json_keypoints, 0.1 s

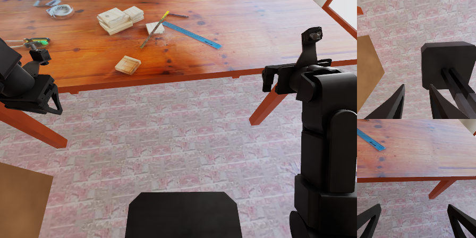R 552 -274 109, 84 -10 -54, -1 -99 16, 100. L 433 342 100, 1 0 -100, -5 -100 0, 35. Base. Camera 216 25 433, 49 0 -87, -1 -100 0
{"right": {"points": [451.0, -262.4, 172.9, 552.2, -215.0, 98.9, 551.0, -333.0, 118.2]}, "left": {"points": [431.9, 341.4, 220.5, 431.3, 314.0, 100.5, 434.1, 369.1, 100.5]}, "base": [0.0, 0.0, 0.000]}

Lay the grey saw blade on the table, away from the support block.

{"right": {"points": [451.0, -262.4, 172.9, 552.2, -215.1, 98.8, 551.0, -332.8, 118.1]}, "left": {"points": [431.9, 341.5, 220.6, 431.3, 314.2, 100.5, 434.1, 369.1, 100.6]}, "base": [10.0, 0.0, -0.008]}
